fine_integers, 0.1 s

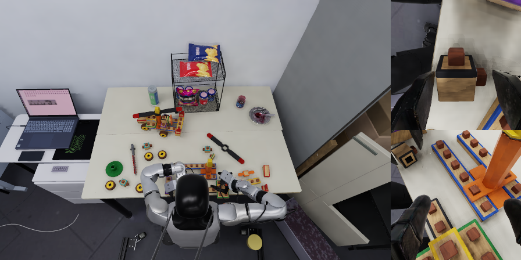R 205 -127 88, 40 72 -57, 87 -49 0, 70. L 178 55 20, 0 1 -100, 96 28 0, 56. Camera -157 8 1169, 53 -2 -85, -1 -100 2
20451,-12675,8790,-21006,-12310,-10981,6954,17809,5511,1986,-18871,-25051,-121,5605

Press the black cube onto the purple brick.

20430,-12655,8803,-21007,-12309,-10980,6992,17666,5526,1731,-18957,-24936,-123,5656
